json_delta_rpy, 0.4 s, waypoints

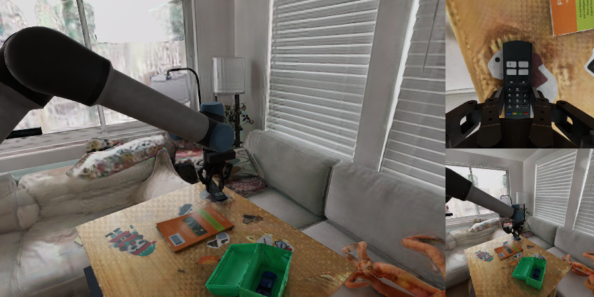R 707 271 26, 0 0 -100, -99 10 0, 35. Camera 322 -485 488, 45 82 -35, 87 -49 -2

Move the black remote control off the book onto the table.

{"arm": {"position": {"x": -0.8, "y": 0.5, "z": -1.5}, "rotation": {"roll": 0.0, "pitch": 0.2, "yaw": 0.1}, "grip": 0.01}}
